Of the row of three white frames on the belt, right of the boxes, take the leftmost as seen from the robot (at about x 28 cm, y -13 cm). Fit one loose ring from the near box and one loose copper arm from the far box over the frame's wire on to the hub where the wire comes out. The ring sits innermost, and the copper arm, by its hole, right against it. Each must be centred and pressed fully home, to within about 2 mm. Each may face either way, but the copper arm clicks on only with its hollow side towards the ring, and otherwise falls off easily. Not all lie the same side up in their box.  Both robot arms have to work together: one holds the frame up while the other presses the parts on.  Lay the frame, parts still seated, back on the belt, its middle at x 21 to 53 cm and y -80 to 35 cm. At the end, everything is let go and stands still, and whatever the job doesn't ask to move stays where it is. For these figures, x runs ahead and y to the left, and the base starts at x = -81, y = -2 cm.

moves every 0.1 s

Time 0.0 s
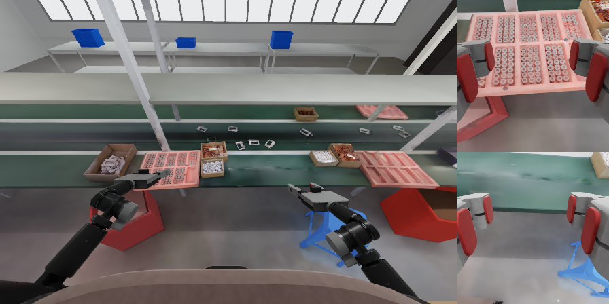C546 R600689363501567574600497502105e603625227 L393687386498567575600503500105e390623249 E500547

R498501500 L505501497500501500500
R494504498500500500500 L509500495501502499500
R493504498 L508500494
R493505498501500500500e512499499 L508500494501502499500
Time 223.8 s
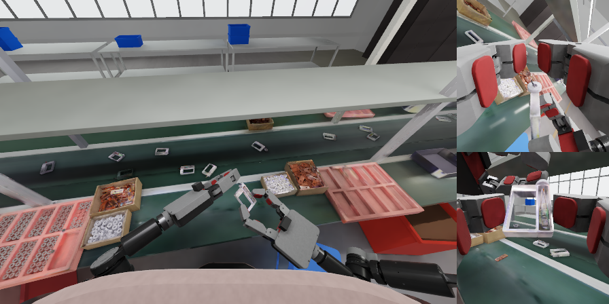C547 R521635318421484559560502580033e644610253 L510620336572513569554428457021e391625229 E500547

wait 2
L495499500
L490498500
L488499500
L487499500
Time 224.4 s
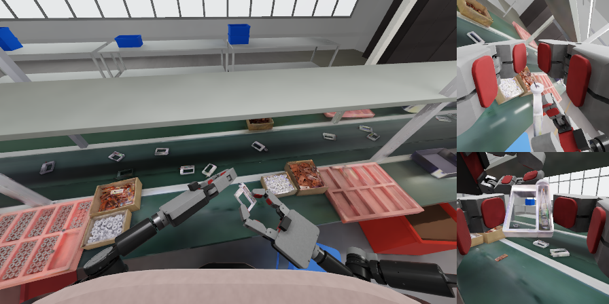C547 R521635318421484559560502580033e644610253 L506619336572513569554428457021e387624229 E500547

L486499500
L486498500
L490499500
L491502499499499501500
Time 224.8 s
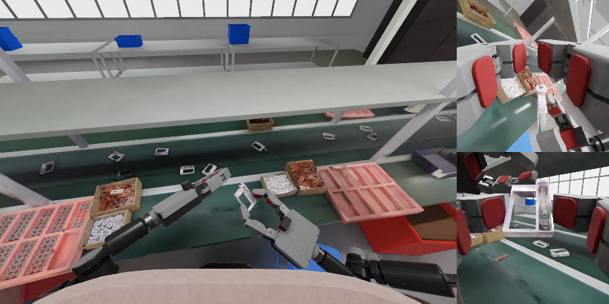C547 R521635318421484559560502580033e644610253 L501619336571513569555428457021e382623228 E500547

L488504499
L487504498499499502500
L486505499499498503500
L489504499
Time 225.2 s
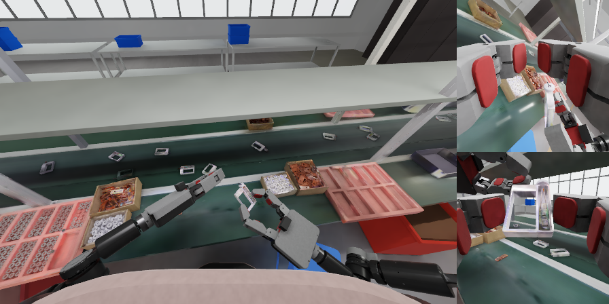C547 R521635318421484559560502580033e644610253 L495620335570516570557429460021e379621227 E500547

L490507498499499502500
L490510498498497504500e491497504
L491511498498497505500e493498504
L491510498499498504500
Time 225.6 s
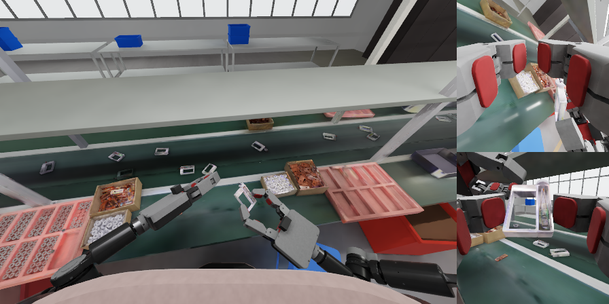C547 R521635318421484559560502580033e644610253 L491624335566522572563431464021e376620227 E500547

L492509497499498503500
L491510497498498504500
L493508498498498503500
L494508498499498503500
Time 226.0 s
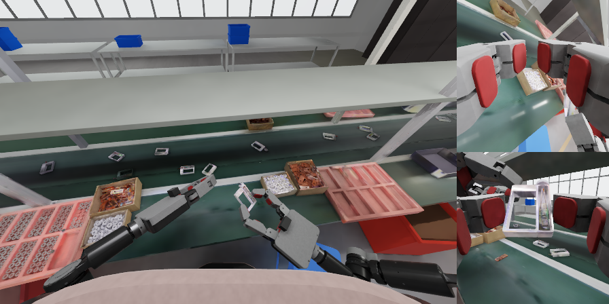C547 R521635318421484559560502580033e644610253 L487628334562527574567434467021e376620226 E500547

L493510498499498504500
L492511498498497505500
L492510497498497504500
L492510497498498504500e505496491
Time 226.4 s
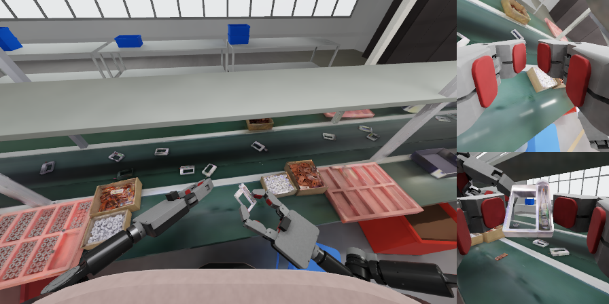C547 R521636318421484559560502580033e643610253 L483633332557532575573438471021e378621223 E500547

L492509497498498504500
L492509497498497504500
L492508498498497504500e514498484
L492510498498497504500
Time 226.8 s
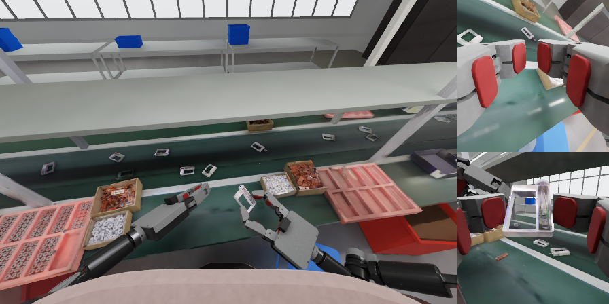C547 R515637317421484560560502580033e636610250 L475638331553538576578442475021e375621218 E500547

R500502500 L492509498498498504500
L492509497497498504500e511498489
L491509498498497505500e516501484
L491510498498497504500
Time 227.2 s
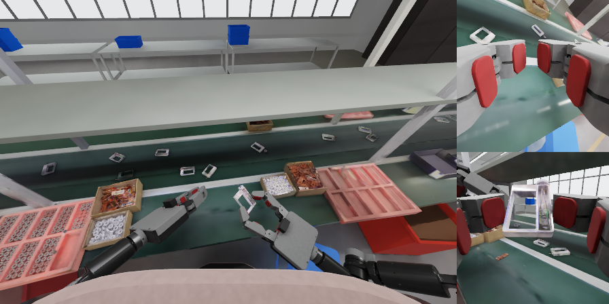C547 R516641315421484560560502580033e637613249 L471646328547543577582447480021e382624211 E500547

L492509498498497503500
L492509497498497504500
L492509498498497504500
L492510498498497504500
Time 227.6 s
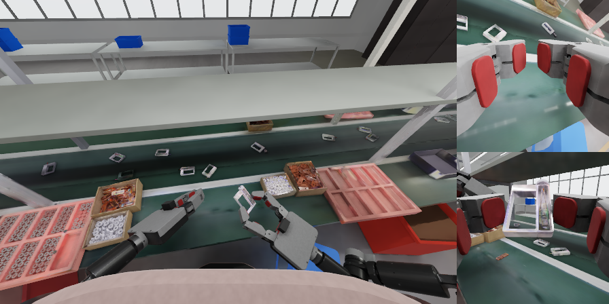C547 R516641315421484560560502580033e636613249 L468650328540548578586451485021e389624205 E500547

L492509498498498504500
L492509498498498504500
L491509498498497504500e520497486
L492509497498497504500e520497486
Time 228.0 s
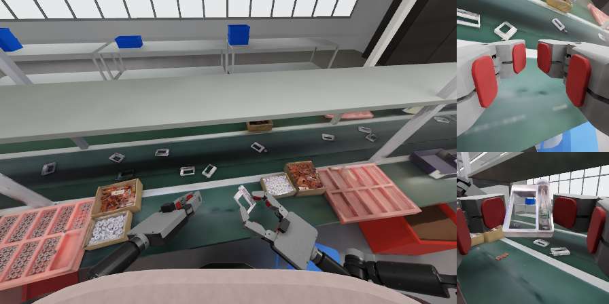C547 R516641315421484560560502580033e636614249 L464655327534553578590457490021e396623201 E500547

L492510497498497504500
L491510498499497504500
L491510498499497504500
L492510498498497504500e520496489
